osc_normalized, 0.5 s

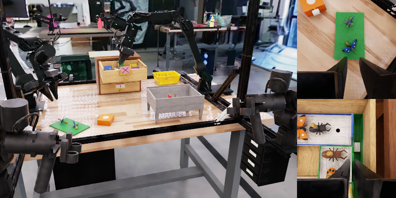R 89 -3 191, 0 39 -92, 100 -1 0, 3. L -157 327 113, -35 -30 -89, -65 76 0, 18. Camera -1255 228 503, 90 -26 -36, -27 -96 0

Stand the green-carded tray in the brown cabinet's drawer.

[0.001, -0.003, -0.064, 0.000, 0.000, 0.000, 1.00, 0.000, 0.000, 0.000, 0.000, 0.000, 0.000, 0.56]
